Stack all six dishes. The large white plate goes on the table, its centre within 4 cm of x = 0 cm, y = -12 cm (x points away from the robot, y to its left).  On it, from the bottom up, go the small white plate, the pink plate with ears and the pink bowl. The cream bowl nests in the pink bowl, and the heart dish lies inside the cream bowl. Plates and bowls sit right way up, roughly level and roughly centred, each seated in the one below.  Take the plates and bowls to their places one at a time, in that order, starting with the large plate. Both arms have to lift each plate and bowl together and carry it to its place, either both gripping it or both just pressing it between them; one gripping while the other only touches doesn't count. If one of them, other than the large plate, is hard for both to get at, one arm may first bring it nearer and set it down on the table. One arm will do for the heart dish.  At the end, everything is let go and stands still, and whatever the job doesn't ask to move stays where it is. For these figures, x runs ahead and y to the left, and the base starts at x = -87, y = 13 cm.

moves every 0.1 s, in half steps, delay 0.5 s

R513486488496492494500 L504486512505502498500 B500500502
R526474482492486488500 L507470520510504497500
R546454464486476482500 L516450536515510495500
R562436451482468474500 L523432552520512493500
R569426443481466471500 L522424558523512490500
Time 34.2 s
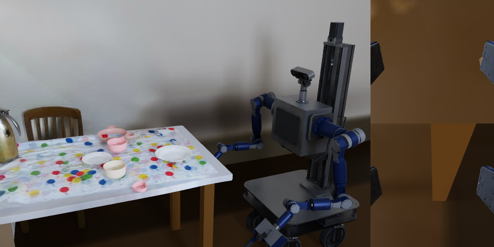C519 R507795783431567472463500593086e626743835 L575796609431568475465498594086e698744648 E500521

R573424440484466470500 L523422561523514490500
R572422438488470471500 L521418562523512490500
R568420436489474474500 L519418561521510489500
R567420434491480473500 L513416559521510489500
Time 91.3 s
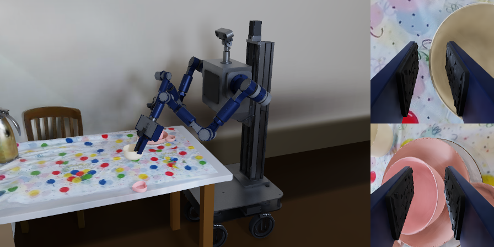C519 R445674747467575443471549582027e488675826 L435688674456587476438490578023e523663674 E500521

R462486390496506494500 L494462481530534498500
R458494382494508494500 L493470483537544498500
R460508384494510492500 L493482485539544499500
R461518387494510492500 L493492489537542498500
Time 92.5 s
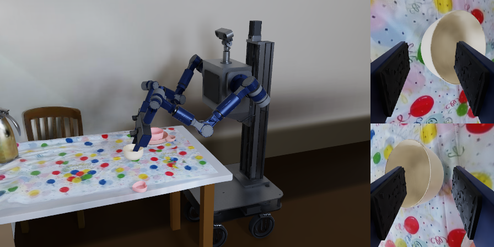C519 R429679703469575441485557581040e487654802 L433679668463584540485452586039e521649655 E500521

hold
hold
R493510495500502500488 L495508502500498500487
R487520489500502500488 L488518504500498500487
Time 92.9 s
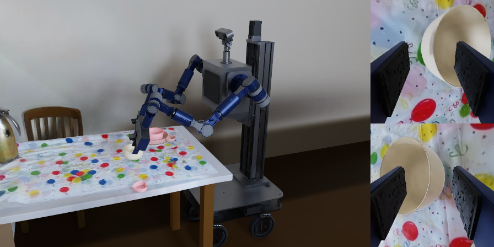C519 R428681701469575441486557581040e487654802 L432682669465583543487450586039e521649655 E500521

R486526485 L487522508
R487526483 L488526511
R490520486 L490522509
R493514489 L493514508
R496506494500500500472 L496506505500498500473
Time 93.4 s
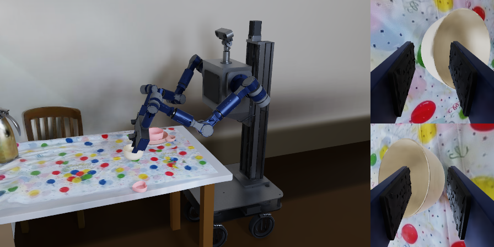C519 R427683700468575441486558581030e487653801 L431682669464583543486450585028e521649655 E500521

R498500499500500500472 L500502500500498500473
R499500502499502497490 L501502498501498498493
R500500500498502499491 L502502501501498498494
R500498500500500500491 L503502499501498498494
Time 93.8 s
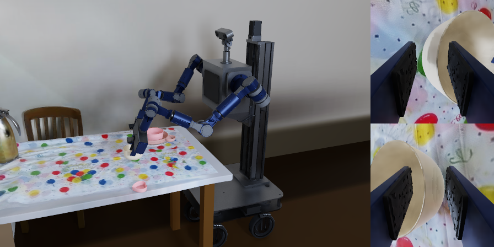C519 R425688697468575441487558581029e486651800 L429687671463583543486450585026e520649656 E500521

hold
hold
hold
hold
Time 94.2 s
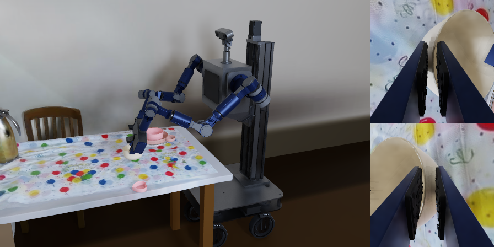C519 R424689697468575442485557581011e486651800 L428687672463582543488450586006e520650657 E500521

R500482500 L502482501
R501462503 L501464503
R508442524 L511446523501494498494
R519432543500498500491 L523430542501492498494
R527440562500494500491 L536440561501490498494
R530448576498492499491 L541452578501488498494
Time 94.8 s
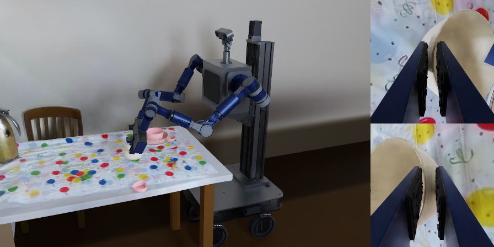C519 R425688697469575442485557581011e486651800 L428686672463582543488450586006e520650657 E500521

R535458582498492499491 L545462584501488498494
R536464585500492500491 L548468587503490499494
R535472587500492500491 L547474589503490499494
R537476587500492500491 L547476589501488498494
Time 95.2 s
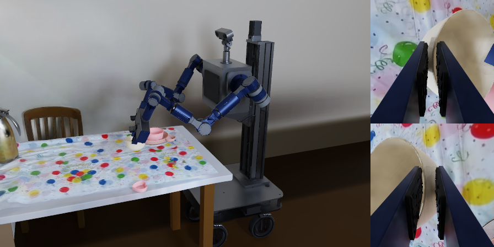C519 R427677701469575442485556581011e486651801 L431675677463583542487450586006e519648659 E500521

R537484587500492500491 L547486589501488498494
R537492587500492500491 L547496589501490498494
R529516569 L539520571501492498494
R521536550500498500491e527542533 L526538552501494498494
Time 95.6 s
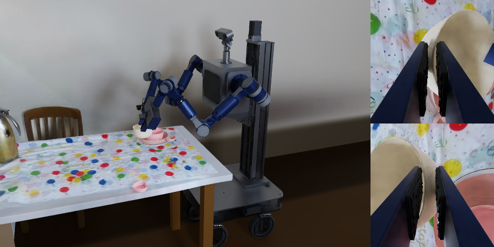C519 R435668719474575440479557580011e484659808 L441665695460582540481450584006e519654669 E500521

R510542527e529538525 L517546525
R502542507 L506546506
R500542500 L502544501
R497540501 L501542498
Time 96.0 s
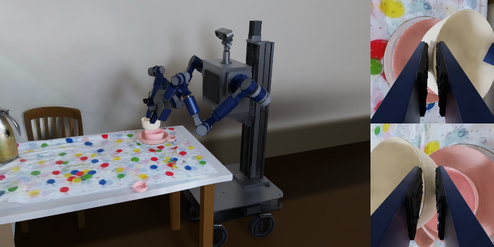C519 R444664740478575438473556578011e484667817 L452662717457582537475450583006e520660684 E500521

R497534501 L501536498
R500528500 L503530499
R500514500 L501518498
L501506498
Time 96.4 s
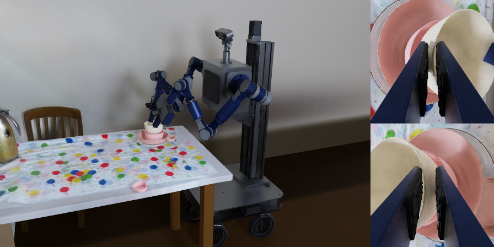C519 R446674745479575438472556578011e489674823 L454671722456582536474450583006e525667687 E500521

hold
hold
R498498499498500499515 L502500501501496498519
R498496499498500499515 L500498500501496498519
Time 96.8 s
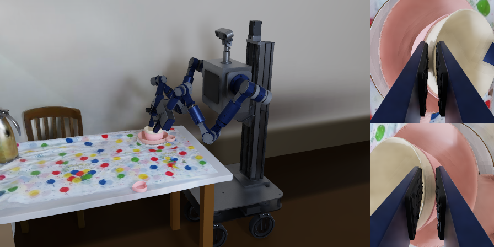C519 R446680745479575438472557578011e492678826 L454678722456582536474450583006e529671686 E500521

R500494500500498500507 L500496500500500500508
R502494501 L500494500
R497476508 L501476490
R495458515499496502500 L503458480
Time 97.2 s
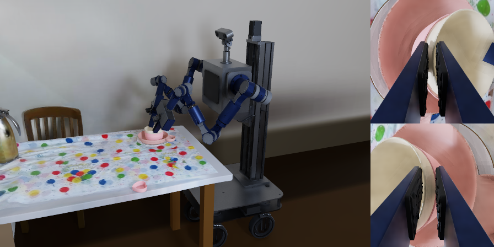C519 R446680745479575437473557577014e492678826 L454678722456582536473450582010e529671686 E500521

R494466530496492501500 L500470434495494496540
R494478542494488498500 L493486392491486495540
R492492548497488497500 L492498372490482492537
R492500548497490497500 L493506368489480490522
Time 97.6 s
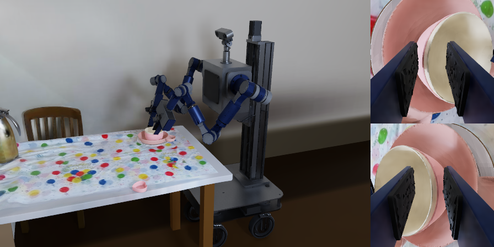C519 R445678746479575437474558577024e491677826 L455677721457583535471450582023e528670685 E500521

R494502540499492497500 L491510368485476488506
R497504533503494497500 L492512366483474488500
R498502518503494497500 L492512366483474488500
R498500506503494497500 L492514366483474488500
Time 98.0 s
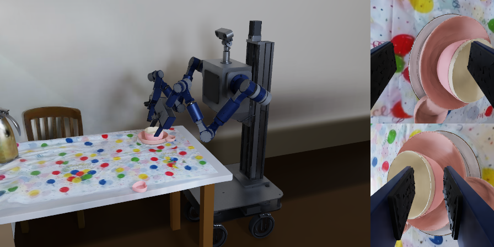C519 R444672752484573433470561573024e486675827 L454672704457586529464454581071e525666679 E500521

R502500501505494498500 L493514368483474488500
R502500501505494498500 L494512366484472486500
R499502516505494498500 L492512364484472486500
R495504532505496498500 L494512366485474488500
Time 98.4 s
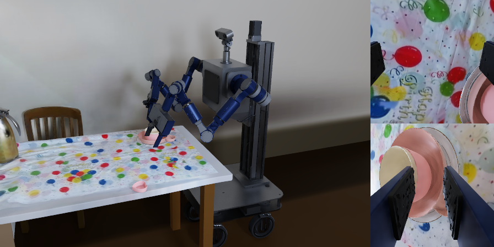C519 R443672760490573432469562572024e483676831 L453675675462592512446468578085e524661666 E500521

R494506542508500496500 L493514368484478490500
R494508549510502497500 L492516370486480491500
R494508542509502499500 L495516388490484492500
R494508534508504501500 L495518405492488493500e493462485
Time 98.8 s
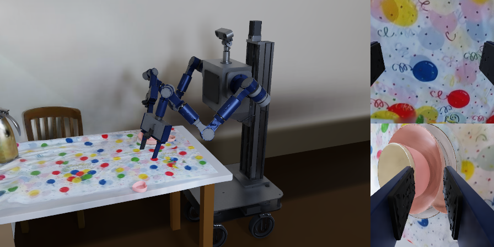C519 R443672761494575434468561573024e481674831 L451679646472596493428484568085e523654655 E500521

R497508522506502500500 L495518437495492496500e494476494
R497508514 L495516465498494499500
R499504508 L499510485
hold
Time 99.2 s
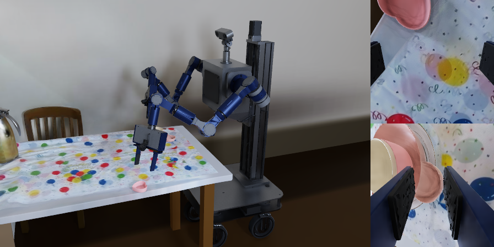C519 R442673770496579439471558576024e478673834 L450683618482596479417496556085e523645647 E500521

hold
hold
hold
L498514495
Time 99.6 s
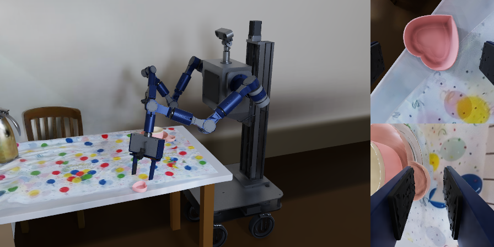C519 R441674774495581441473555579024e476673836 L449686606485596475414500551085e522641644 E500521

L493530491
L493538489
L493542489
L494532492
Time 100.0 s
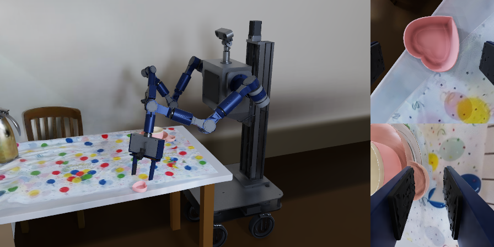C519 R441674774495581441472555579024e476673836 L449687606485596475414500551085e522641644 E500521

L498522495
L499510497498502499464
L500502500499502497464
L500500500500500500486
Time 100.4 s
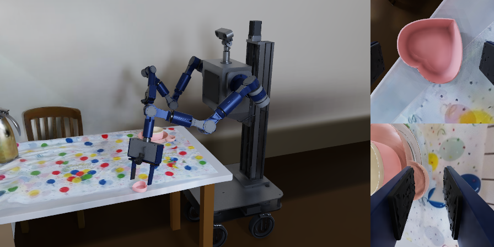C519 R441674774495581442472555579024e476673836 L447693604485596475414499551085e523642644 E500521

L500500500500500500486
L500502500500500500486
hold
hold
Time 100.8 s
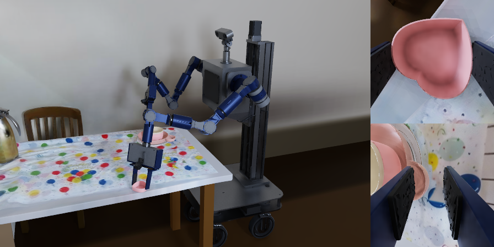C519 R441674774495581442472555579024e476673836 L447697603485596475414500551064e523642645 E500521

hold
hold
L501480504
L499462508
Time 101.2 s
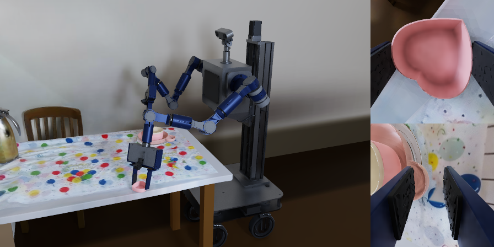C519 R441674774495581442472555579024e476673836 L447697603485596475414500551064e523642644 E500521

L500456542500504500490
L502454575500508500490
L503464594500510500490
L504474603500510500490
L504480605501512498490
L503482607500514500490
L503482607500512500490
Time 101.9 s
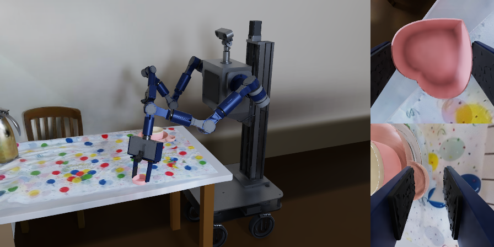C519 R441674774495581442472555579024e476673836 L447689609485595475415500553064e522642646 E500521

L504486609500512500490
L502486609500514500490
L502486609502514501490
L505484608502514501490
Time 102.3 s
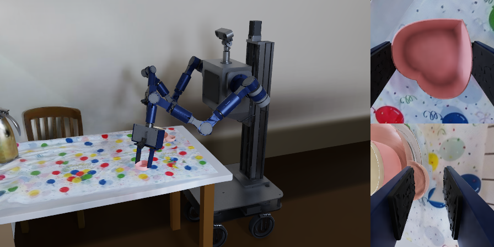C519 R441674774495581442472555579024e476673836 L448683631483596476420501560064e520647654 E500521

L505484608500514500490
L502484609500514500490
L502484609500514500490e488496572
L505484608500514500490e491494573
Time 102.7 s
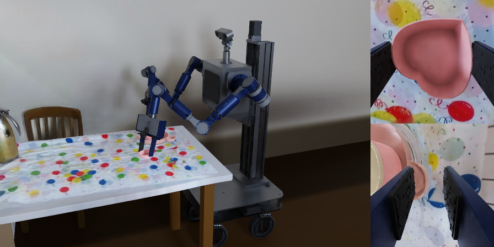C519 R441674774495581442472555579024e476673836 L448679654480596478426500567064e517650665 E500521

L504486609500514500490
L502486609500512500490
L504484609500514500490
L504488609500514500490
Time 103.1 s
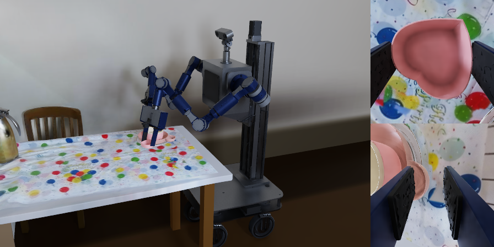C519 R441674774495581442472555579024e476673836 L449676678478596480434500575064e515650677 E500521

L504490609500512500490
L504498603500510500490
L504504599502510501490
L502518573500508500490
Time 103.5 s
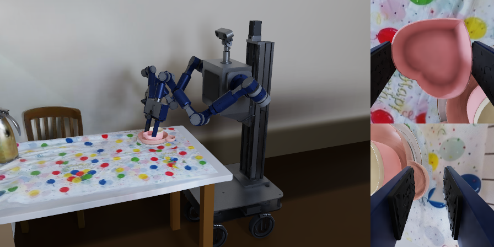C519 R441674774495581442472555579024e476673836 L450673699477596482440500580064e513649691 E500521

L502530547
L503538522
L501540504
L500542500
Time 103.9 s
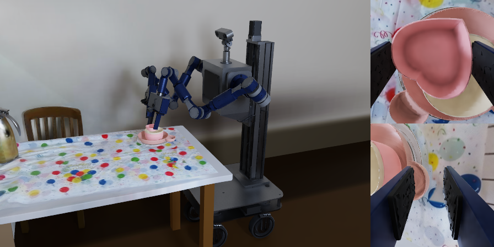C519 R441674774495581442472555579024e476673836 L451672724475596484449501586064e513644705 E500521

L500542500
L500536500
L501530498
L501516498e510514508
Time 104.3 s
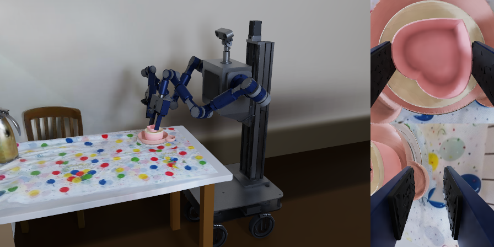C519 R441674774495581442472555579024e476673836 L451678734475596485451501587064e515646710 E500521

L500504500e507506511
hold
hold
hold
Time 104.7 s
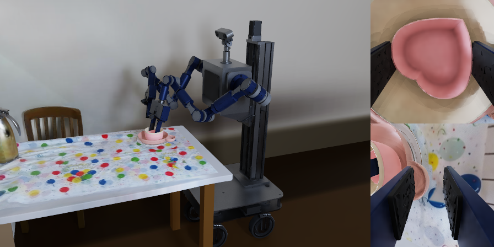C519 R441674774495581442472555579024e476673836 L451686734475596485451501587064e517650709 E500521

L500498500500502500514
L500496500500502500506
L500496500
L500494500
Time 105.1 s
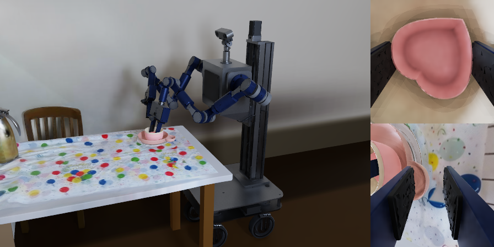C519 R441674774495581442472555579024e476673836 L451688733475595485451501587064e518652709 E500521

L504474501
L505456504
L514430490
L523410476
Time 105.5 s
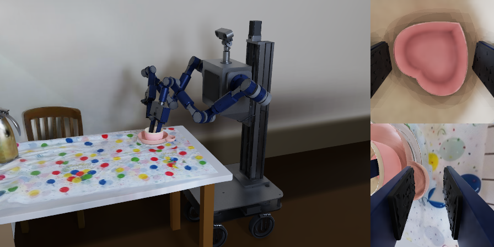C519 R441674774495581442472555579024e476673836 L451687733474595485451501587071e518652709 E500521

L535438449
L547468425
L539490437
L523498459
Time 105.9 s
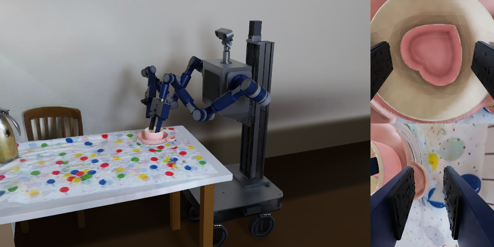C519 R441674774495581442472555579024e476673836 L453680733475596485451501587070e517649710 E500521

L511500481
L502500494
hold
Le503502510
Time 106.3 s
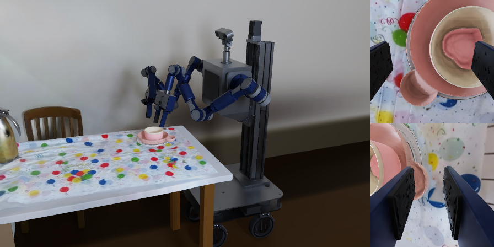C519 R441674774495581442472555579024e476673836 L460668722474595485452501588070e516648706 E500521

Le503502510
hold
hold
hold
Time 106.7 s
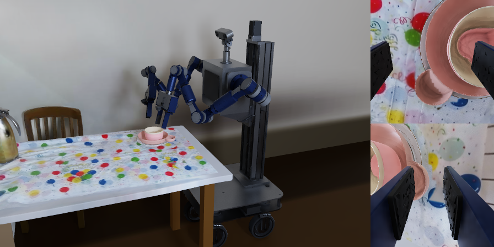C519 R441674774495581442472555579024e476673836 L463668718474595485451501587070e516650704 E500521

hold
hold
hold
hold
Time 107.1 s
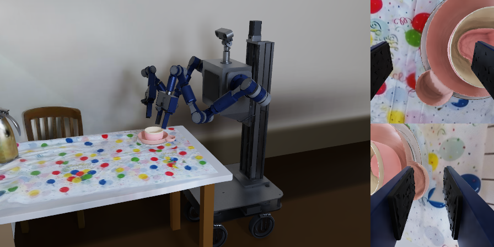C519 R441674774495581442472555579024e476673836 L463668718474595485452501587070e516651705 E500521

hold
hold
hold
hold
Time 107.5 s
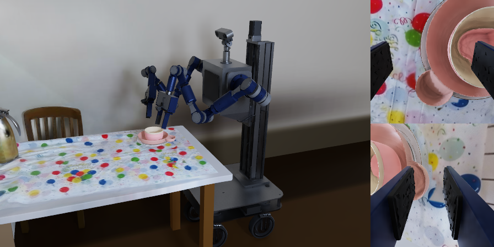C519 R441674774495581442472555579024e476673836 L463668718474595485452501587070e516651705 E500521

done
